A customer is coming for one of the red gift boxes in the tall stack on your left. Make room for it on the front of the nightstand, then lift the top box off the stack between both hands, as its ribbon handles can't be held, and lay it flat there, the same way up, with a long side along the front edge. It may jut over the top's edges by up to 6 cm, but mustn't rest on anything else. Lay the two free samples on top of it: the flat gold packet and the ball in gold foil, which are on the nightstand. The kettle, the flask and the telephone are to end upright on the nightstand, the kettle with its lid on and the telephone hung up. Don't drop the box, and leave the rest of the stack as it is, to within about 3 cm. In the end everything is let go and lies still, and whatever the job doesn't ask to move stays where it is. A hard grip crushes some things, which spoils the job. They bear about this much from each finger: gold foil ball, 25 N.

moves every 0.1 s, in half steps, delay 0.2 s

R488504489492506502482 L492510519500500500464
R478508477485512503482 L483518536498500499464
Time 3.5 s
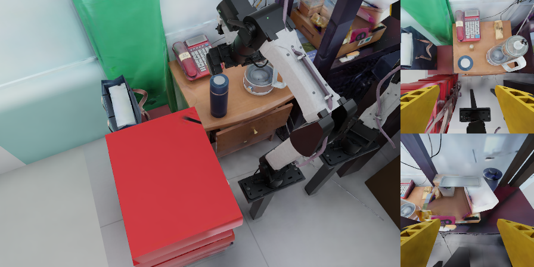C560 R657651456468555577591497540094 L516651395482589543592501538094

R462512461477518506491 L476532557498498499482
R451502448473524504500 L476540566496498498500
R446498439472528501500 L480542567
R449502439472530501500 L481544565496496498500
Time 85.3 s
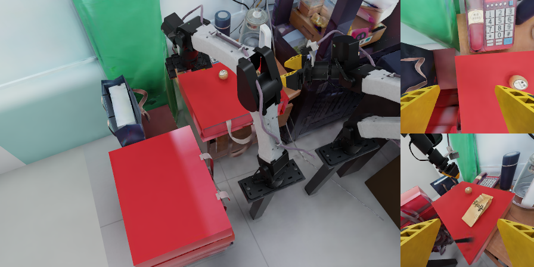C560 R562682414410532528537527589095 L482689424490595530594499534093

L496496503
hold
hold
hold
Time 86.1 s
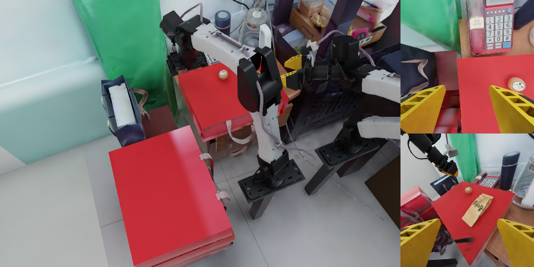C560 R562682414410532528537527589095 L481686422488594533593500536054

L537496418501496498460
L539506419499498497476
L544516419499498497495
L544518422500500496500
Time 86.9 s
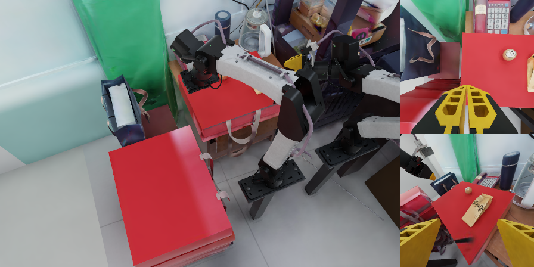C560 R562682414410532528537527589095 L491680396481590539590500544000

L555548432502498496500
L556554435500498496500
L558560438500500496500
L557564440500500496500
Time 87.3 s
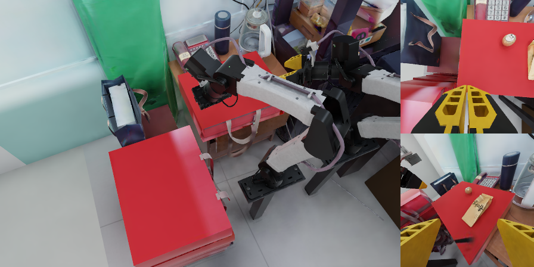C560 R562682414410532528537527589095 L499682384477588542588500548000

L555572448499500497500
L552580453499500497500
L543594466500500496500
L532600474500502496500
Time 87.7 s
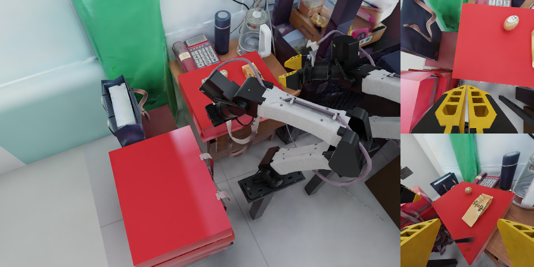C560 R562682414410532528537527589095 L507689375473586544586501551000

L525582484498504492500
L521576491496504491500
L514570499498504492500
L517572498498504492500
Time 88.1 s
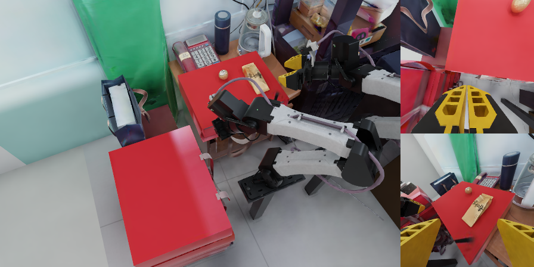C560 R562682414410532528537527589095 L509699373470584546585502552000

L520568497497504489500
L521554495496504491500
L519548499496504491500
L515546501496504491500
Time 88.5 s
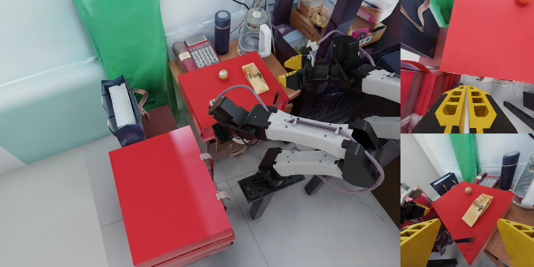C560 R562682414410532528537527589095 L509705373470583548586502551000

L515548501495502488500
L518552501493502487500
L520554501493502487500
L521554502493504487500
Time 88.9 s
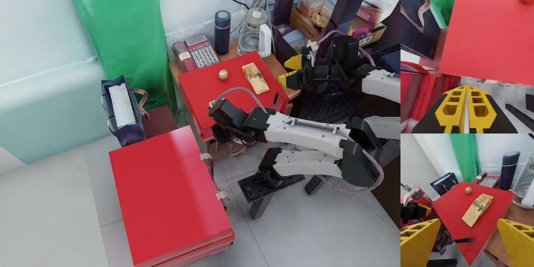C560 R562682414410532528537527589095 L507707374468581549585502552000

L522548498491502486500
L522544496491502486500
L521538495491502488500
L522538493491502488500
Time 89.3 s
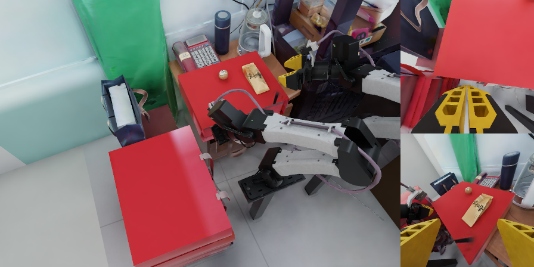C560 R562682414410532528537527589095 L507709375469581550586501552000

L520538493491502488500
L520538493490502490500
L515530492493502492500
L508518493495502497500
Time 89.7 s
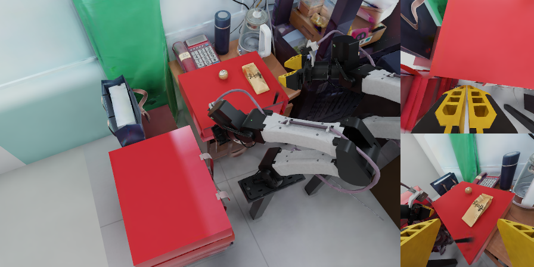C560 R562682414410532528537527589095 L509712375472583548586499551000

L502508496
L501504498
hold
hold
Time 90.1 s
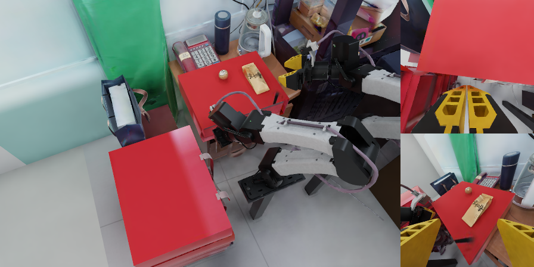C560 R562682414410532528537527589095 L510714375473584547586499551000

hold
L497500505
L493500512
L491500516
L491496518
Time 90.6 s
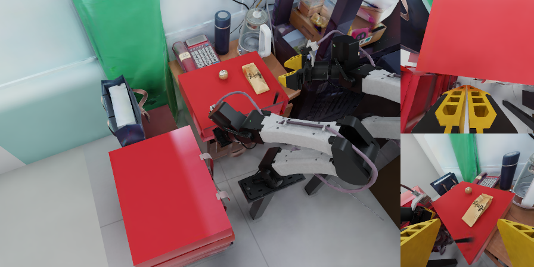C560 R562682414410532528537527589095 L510714375474585546586499550000

L489492517
L489490517
L487486516504496502500
L484484517504494502500
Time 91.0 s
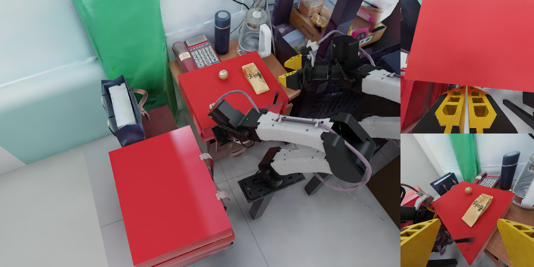C560 R562682414410532528537527589095 L510716377475585546587499549000

L484482517504494502500
L483480516505496503500
L483476516507496504500
L483476516507498504500
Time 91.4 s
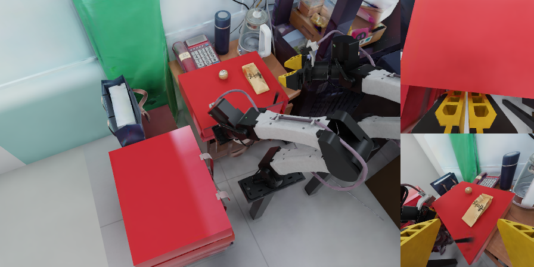C560 R562682414410532528537527589095 L510717378476586544587499550000

L483474516507498504500
L483474516506498506500
L483472516508498506500
L484474517506498506500
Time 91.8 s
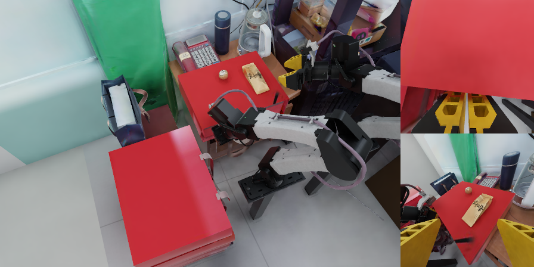C560 R562682414410532528537527589095 L510717378476587544587499550000

L488478514507500504500
L494486511
L500494504
hold
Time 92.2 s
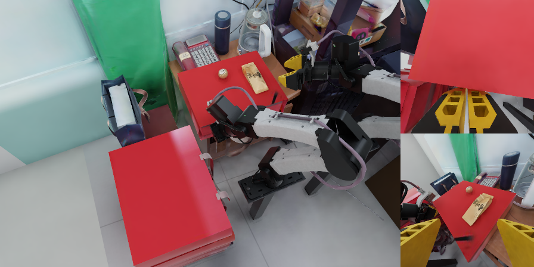C560 R562682414410532528537527589095 L508714379473585545586500551000

L501498503
L501498503
L503498504
hold
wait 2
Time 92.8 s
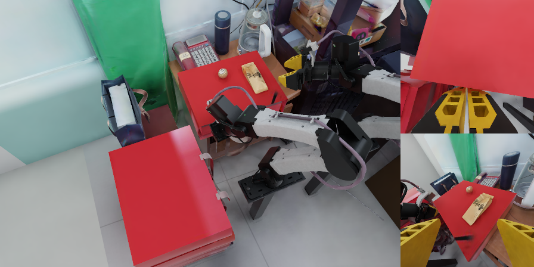C560 R562682414410532528537527589095 L508714380473585546586499551000

hold
hold
hold
L505498487500500500540
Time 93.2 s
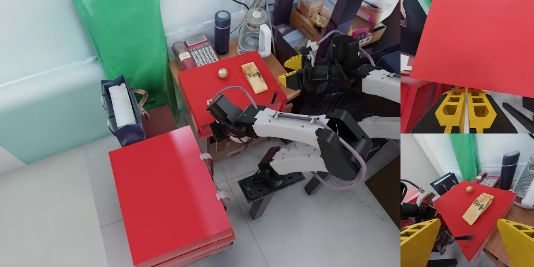C560 R562682414410532528537527589095 L508714380474584547586499550000

L511494474500500500540
L518478467500500500540
L520466459496500500540
L515448463494500503540
L509434471494500506526
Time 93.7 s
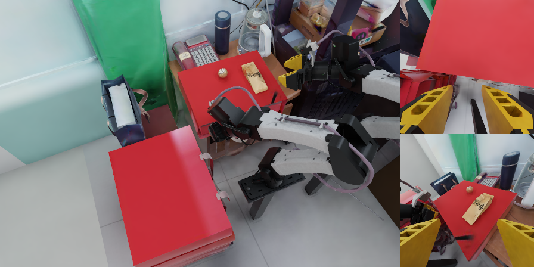C560 R562682414410532528537527589095 L511710377476584549586496551068

L505434478494500506511
L503442481494500503500
L501470485492498502500
L499494486490498501500
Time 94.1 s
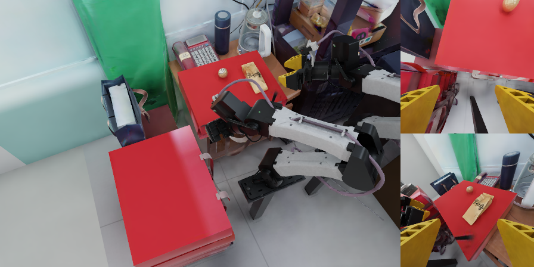C560 R562682414410532528537527589095 L513696375475583550587496550093

L501514482489496499500
L501516482489496499500
L502516483489498499500
L502516483489498499500
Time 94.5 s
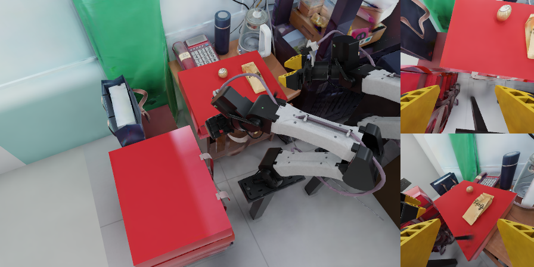C560 R562682414410532528537527589095 L512694375474582551587497549093

L500514484491496500500
L498512487491496500500
L499510490494496499500
L499508493
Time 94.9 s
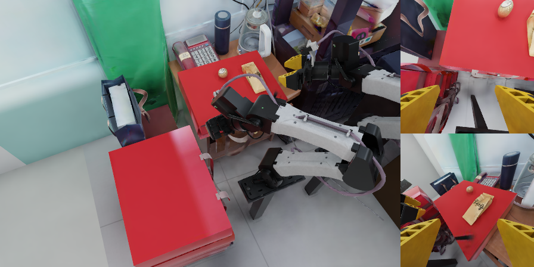C560 R562682414410532528537527589095 L513695373474583549587498550093

L500508496
L501506498
L503506499
L503506499
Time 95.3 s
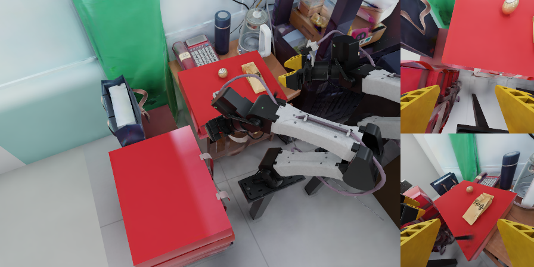C560 R562682414410532528537527589095 L512695373473584547586499551093

L503506499
L503506499
L503506499
L502504501
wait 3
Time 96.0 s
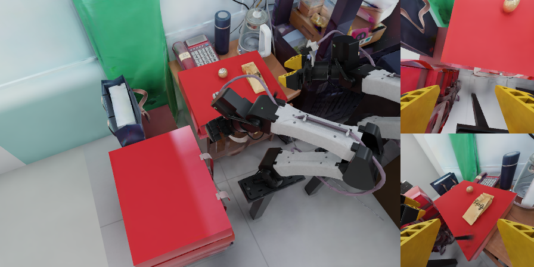C560 R562682414410532528537527589095 L512696372474584546586499551093

hold
hold
hold
hold
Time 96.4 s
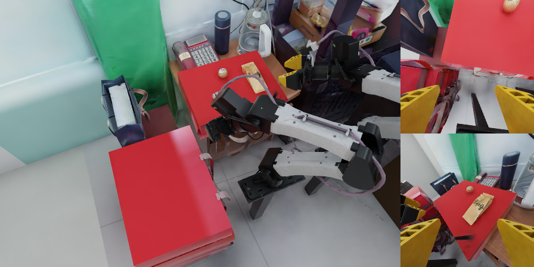C560 R562682414410532528537527589095 L512696372474585546586499551093

hold
hold
hold
hold
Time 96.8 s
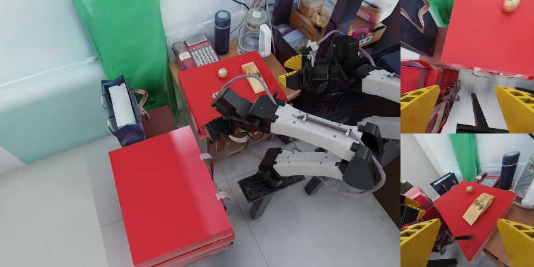C560 R562682414410532528537527589095 L512696372474585546586499551093

hold
hold
hold
hold
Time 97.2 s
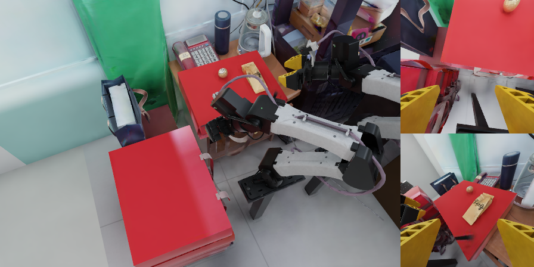C560 R562682414410532528537527589095 L512696372474585546586499551093

done
